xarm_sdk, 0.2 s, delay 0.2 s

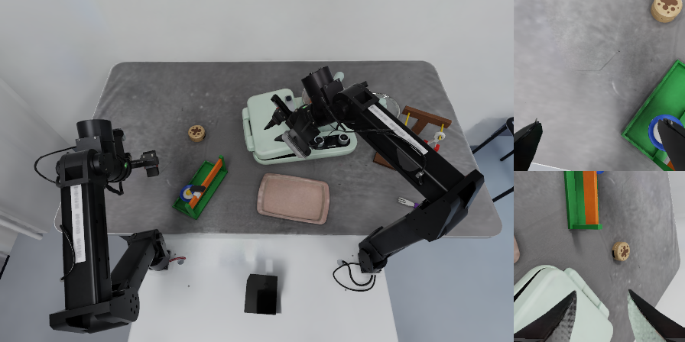R 271 -23 261, 17 67 -73, 37 64 67, 39. L 181 340 219, 48 10 -87, 21 -98 1, 88. Camera -177 5 860, 49 2 -87, 2 -100 -1
right.set_servo_cartesian([271.3, -22.6, 261.1, 137.1, -7.6, 157.2])
right.set_gripper_position(375)
left.set_servo_cartesian([180.7, 339.5, 219.1, 179.4, -29.5, 12.6])
left.set_gripper_position(850)

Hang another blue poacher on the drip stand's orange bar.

right.set_servo_cartesian([303.7, -81.9, 278.6, 137.8, -29.7, 137.2])
right.set_gripper_position(390)
